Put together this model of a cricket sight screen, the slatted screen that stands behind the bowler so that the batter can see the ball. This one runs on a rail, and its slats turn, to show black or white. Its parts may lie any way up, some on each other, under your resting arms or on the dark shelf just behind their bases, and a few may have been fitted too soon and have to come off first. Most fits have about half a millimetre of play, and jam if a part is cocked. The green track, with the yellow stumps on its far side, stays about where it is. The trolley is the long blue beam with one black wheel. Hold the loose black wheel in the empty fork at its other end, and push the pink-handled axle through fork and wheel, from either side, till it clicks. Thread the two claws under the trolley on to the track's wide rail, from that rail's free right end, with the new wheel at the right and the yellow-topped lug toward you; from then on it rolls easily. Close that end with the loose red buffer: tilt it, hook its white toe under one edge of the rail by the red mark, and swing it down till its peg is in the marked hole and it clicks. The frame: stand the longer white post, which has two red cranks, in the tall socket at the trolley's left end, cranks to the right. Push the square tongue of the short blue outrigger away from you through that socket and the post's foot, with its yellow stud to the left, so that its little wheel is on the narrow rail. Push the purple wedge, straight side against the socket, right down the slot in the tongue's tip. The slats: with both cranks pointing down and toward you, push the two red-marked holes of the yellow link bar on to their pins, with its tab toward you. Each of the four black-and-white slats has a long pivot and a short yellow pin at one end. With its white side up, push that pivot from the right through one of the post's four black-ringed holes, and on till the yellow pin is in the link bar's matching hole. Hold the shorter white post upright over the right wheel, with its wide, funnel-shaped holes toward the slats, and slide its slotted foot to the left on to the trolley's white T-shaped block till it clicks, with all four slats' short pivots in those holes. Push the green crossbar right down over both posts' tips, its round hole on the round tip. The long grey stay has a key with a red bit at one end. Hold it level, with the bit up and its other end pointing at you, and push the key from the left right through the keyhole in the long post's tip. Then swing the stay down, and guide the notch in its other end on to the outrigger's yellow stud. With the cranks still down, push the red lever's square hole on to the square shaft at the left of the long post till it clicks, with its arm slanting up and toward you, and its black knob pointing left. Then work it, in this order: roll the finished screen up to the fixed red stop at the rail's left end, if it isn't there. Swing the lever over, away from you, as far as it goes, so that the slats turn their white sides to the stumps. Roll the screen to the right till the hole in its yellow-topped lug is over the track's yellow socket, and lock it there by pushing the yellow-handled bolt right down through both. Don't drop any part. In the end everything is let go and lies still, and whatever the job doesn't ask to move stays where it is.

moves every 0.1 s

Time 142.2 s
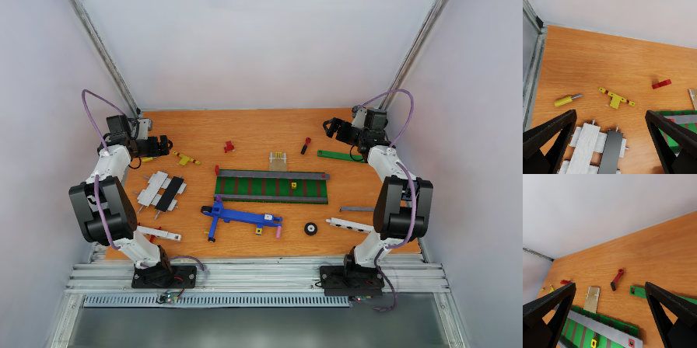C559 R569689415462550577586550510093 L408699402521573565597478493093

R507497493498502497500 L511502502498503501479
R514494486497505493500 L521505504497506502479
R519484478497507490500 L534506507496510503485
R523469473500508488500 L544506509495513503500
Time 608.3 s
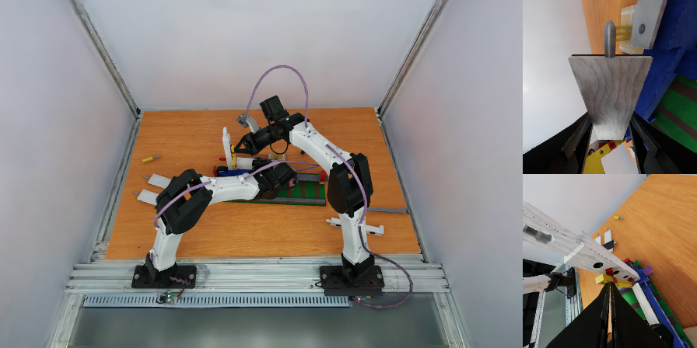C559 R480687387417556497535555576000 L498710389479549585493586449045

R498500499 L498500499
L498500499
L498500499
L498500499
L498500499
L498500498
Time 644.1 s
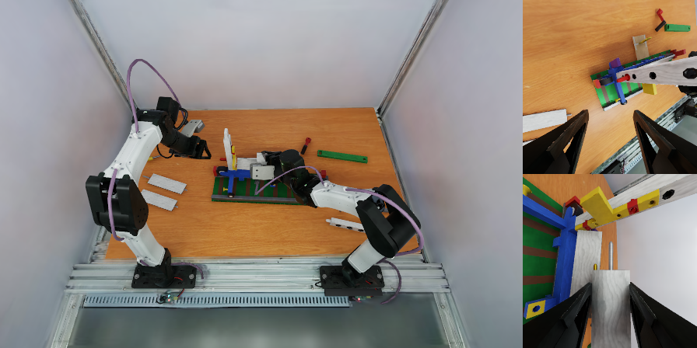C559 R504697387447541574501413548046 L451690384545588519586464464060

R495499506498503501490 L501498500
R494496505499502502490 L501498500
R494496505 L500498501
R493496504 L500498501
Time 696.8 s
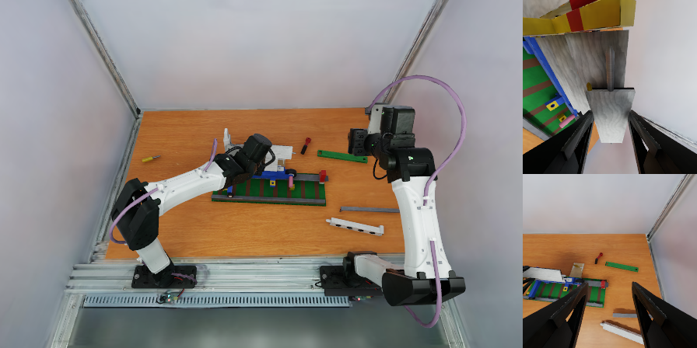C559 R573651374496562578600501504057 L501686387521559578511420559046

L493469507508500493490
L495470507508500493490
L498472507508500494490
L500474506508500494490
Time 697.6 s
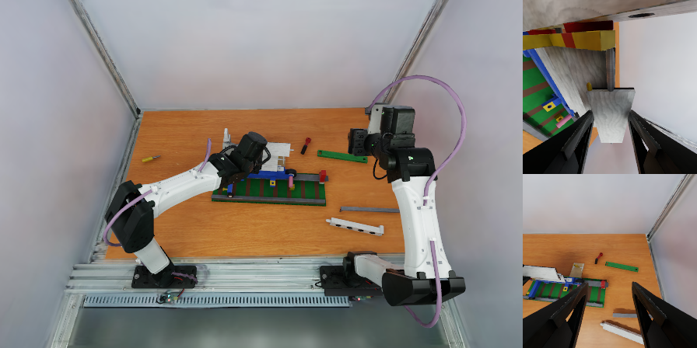C559 R573651374496562578600501504057 L499682388523556579509418556046

L501480505506500496490
L501489504503500498490
L502497503
hold
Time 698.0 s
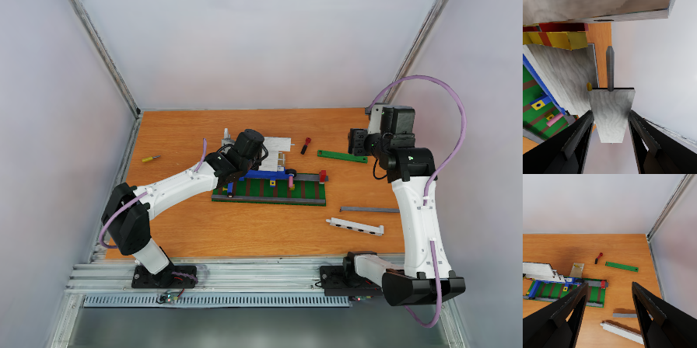C559 R573651374496562578600501504057 L499678389525552582506415552046

hold
hold
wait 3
L501502501
L500504500
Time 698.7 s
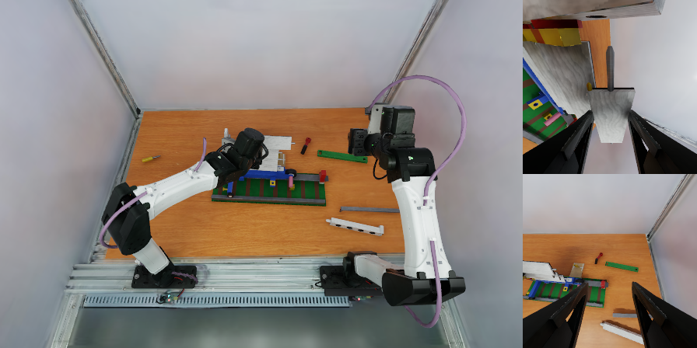C559 R573651374496562578600501504057 L499677389525552582506415552045

L499504500
L499503499
L499502499
L499502499
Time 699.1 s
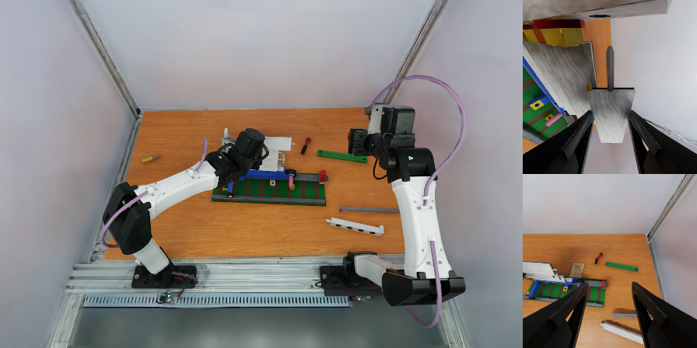C559 R573651374496562578600501504057 L499678389525552582506415552045

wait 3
L498500499
L497500498
L496500498
L495500497
L494500497
L493500496
L492500496
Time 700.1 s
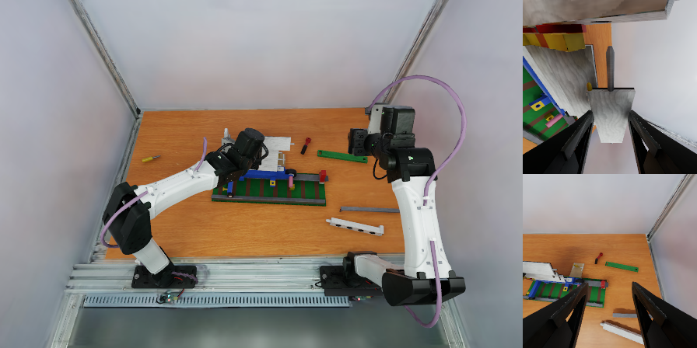C559 R573651374496562578600501504057 L499678389524553581506415553045

L491500496
L492500495
L493500494
L495500494
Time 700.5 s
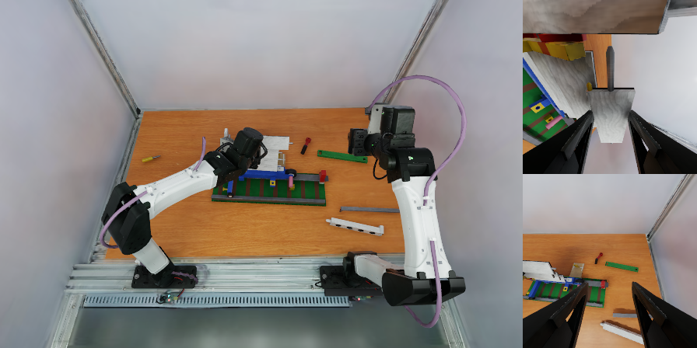C559 R573651374496562578600501504057 L497678390524553582506415553045

L496500494
L496500494
L497499495
L499498497
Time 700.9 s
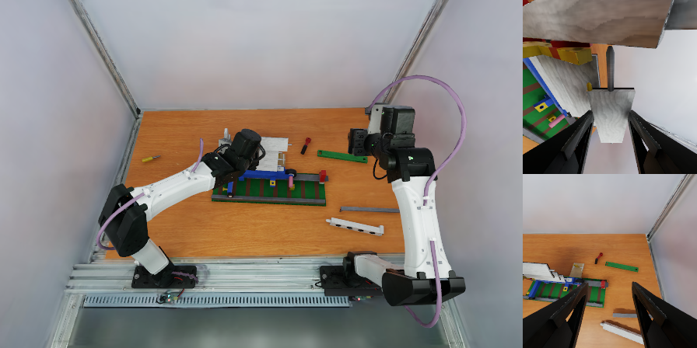C559 R573651374496562578600501504057 L496678388524553581506415553045

hold
hold
L501502500
hold
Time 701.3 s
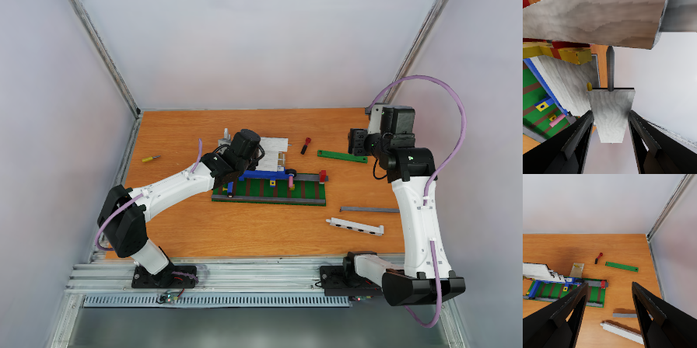C559 R573651374496562578600501504057 L496678388525553581506415553045

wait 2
L501501501
L501502501
L501502501
L501503501
L500503501
L500503501
L499502501
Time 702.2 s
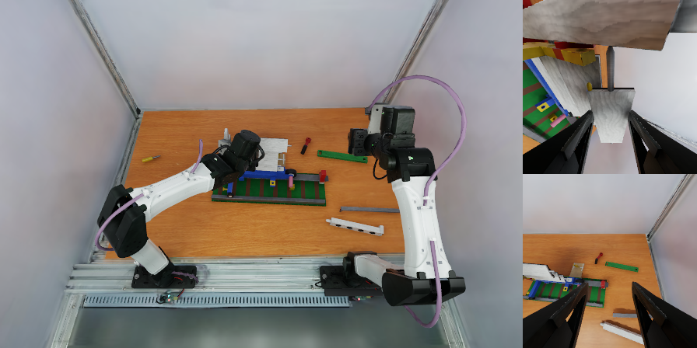C559 R573651374496562578600501504057 L496679388525553581507415553045

L498501501
L498500501
L497500501
L497498501
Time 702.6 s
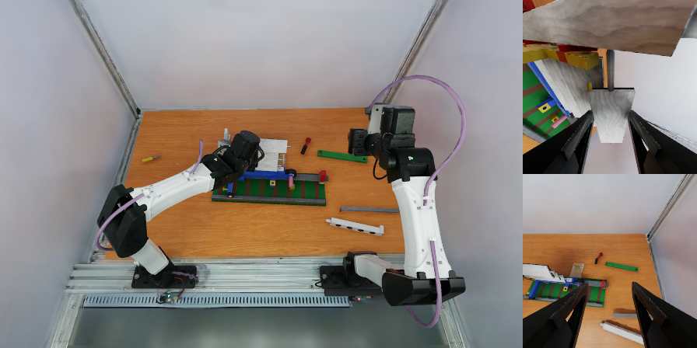C559 R573651374496562578600501504057 L496680388524553581507416553045

L495497501
L495496501
L493495501
L494495501
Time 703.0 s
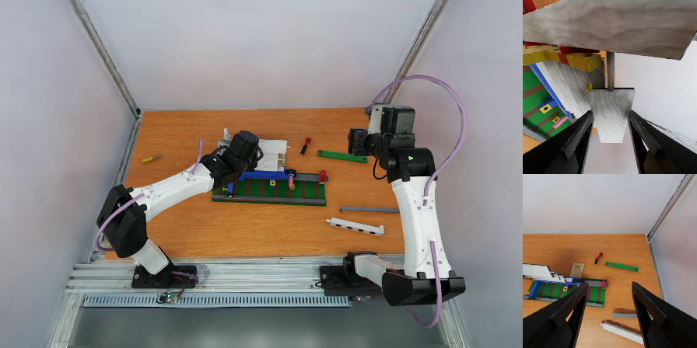C559 R573651374496562578600501504057 L495680388525553581507416553045

L494495500
L495495501
L495495501
L495495501
L495495501
L495495501
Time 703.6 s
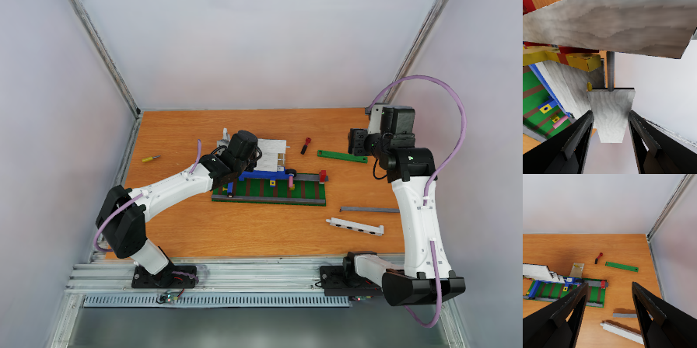C559 R573651374496562578600501504057 L495680388526553581507416553045

L496495500
L496497500
L497499501
L498502501
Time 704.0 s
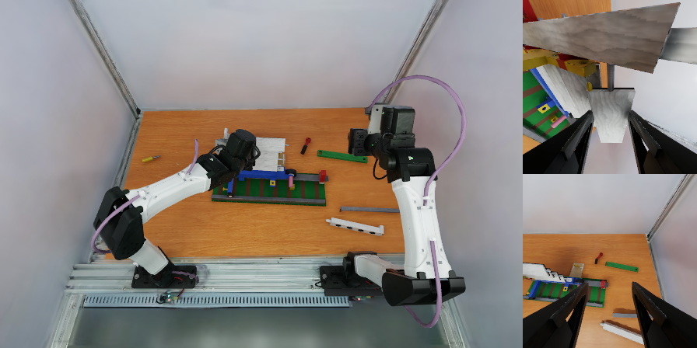C559 R573651374496562578600501504057 L494678388526552581506415553045

hold
L501502499
L501502499
L502502499
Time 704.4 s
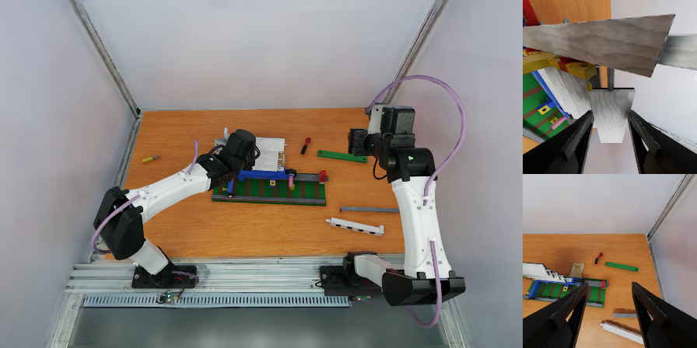C559 R573651374496562578600501504057 L493679388525552582506415553045

L502501499
L502502499
L502501500
L502501500
hold
L500501500
L499501500499501500490
L497501500
L496500499
L496500499
L495500499
L494500499
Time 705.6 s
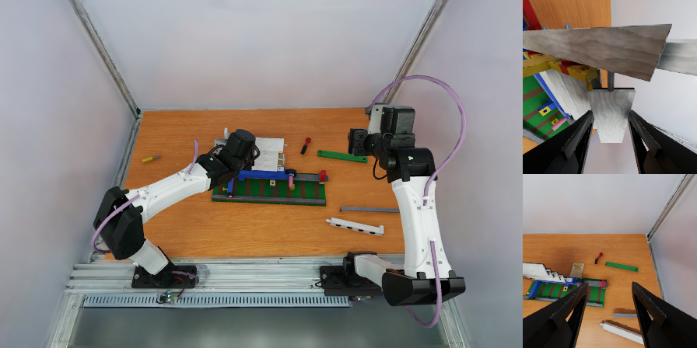C559 R573651374496562578600501504057 L493679389524553582507415553045

L493500498
L494499498
L494499498
L495499498499503499490
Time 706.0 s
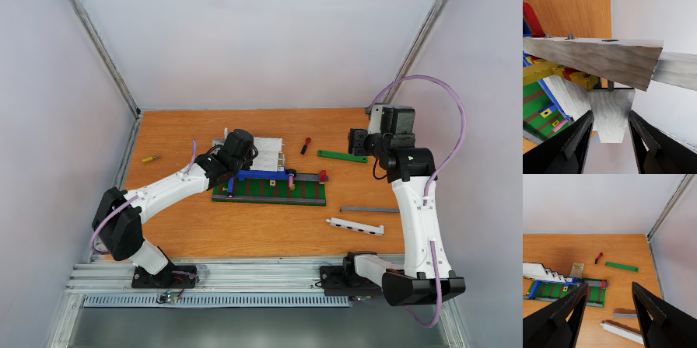C559 R573651374496562578600501504057 L491679389523553582507415553045

L495499498499503499490
L496499498499503499490
L498499498
L499499498
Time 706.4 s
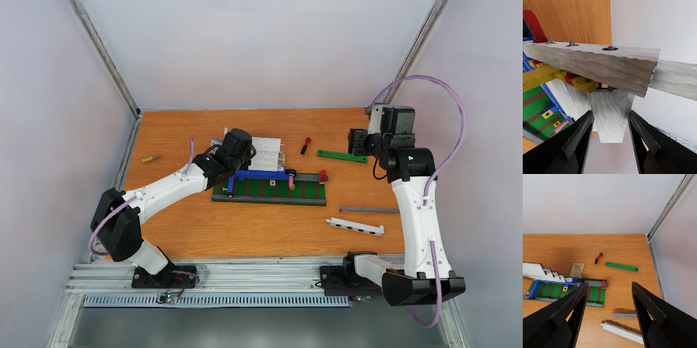C559 R573651374496562578600501504057 L490679389523553582507415553045

L499499497
L499499497
L499499498
hold
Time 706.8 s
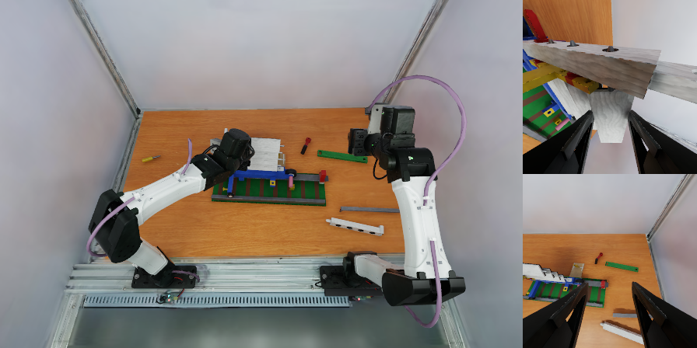C559 R573651374496562578600501504057 L490679388525553581507416553045

hold
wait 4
L499500500
L498500500
L497500500
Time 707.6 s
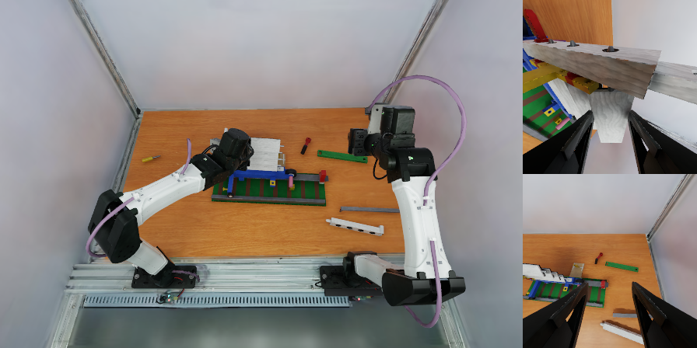C559 R573651374496562578600501504057 L490679388526553580508416553045

L497499501
L498500501
hold
hold
hold
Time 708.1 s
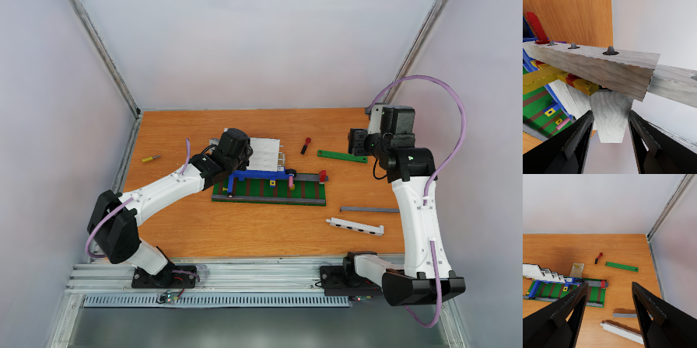C559 R573651374496562578600501504057 L489679388526553580508416553045

R498509500497497497488 L500500500500499500514
R496517500494495493488 L500500500500500500514
R493532500489492489492 L500500500500500500512
R490546500485489486500
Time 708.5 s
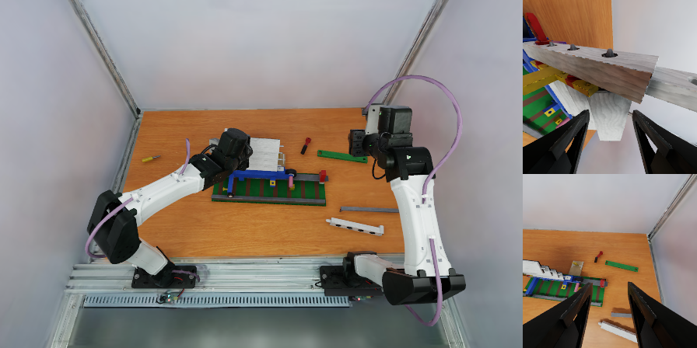C559 R572652374496564577600499506046 L489679388526553580507416553058

R493542499486491488500
R494544496485490487500 L498498491499500501500
R494543494485490486500 L495495483498499501500
R494537494487491488500 L494495482
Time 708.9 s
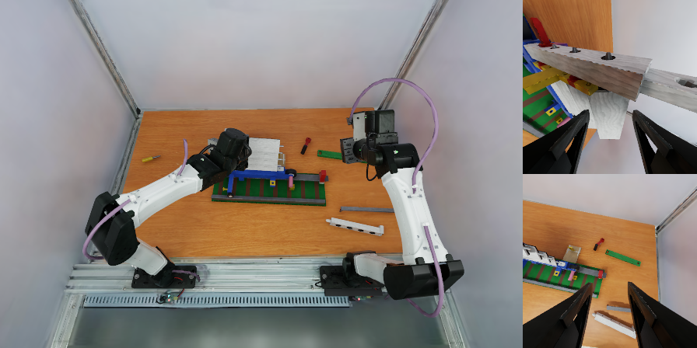C559 R568665374496574567598489518046 L488677387526553581507416553058

R493543492485489487500 L493492480499500502500
R494545490484488486500 L496491477
R495537490487490487500 L498497481499501503500
R495541487485488486500 L507493485501504504500
